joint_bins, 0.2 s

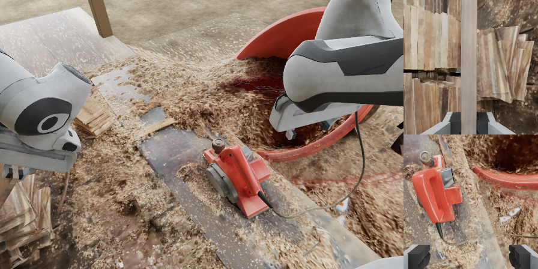R joints 4 -33 4 -157 2 125 36, 345 -221 306, 0 0 -100, 27 -96 0, 76. L joints -3 -15 14 -154 51 108 -4, 300 455 251, -37 64 -67, 31 -59 -74, 12. Camera -60 25 725, 69 0 -72, -4 -100 -3

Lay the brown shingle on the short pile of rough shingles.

128 128 128 128 128 128 128 255 133 129 131 125 134 134 127 0
